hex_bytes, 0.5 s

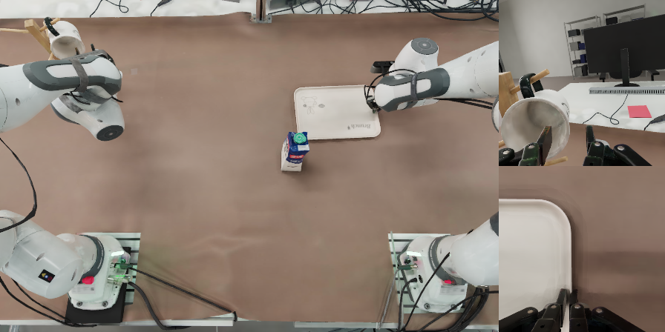R 465 1032 574, 0 100 0, 100 0 3, 6. L -521 784 652, -43 15 89, 90 12 41, 40. Camera 1052, -1 95 32, 100 1 0

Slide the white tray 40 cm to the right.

8118147F47FD80F7ECF3F800800800800800800884
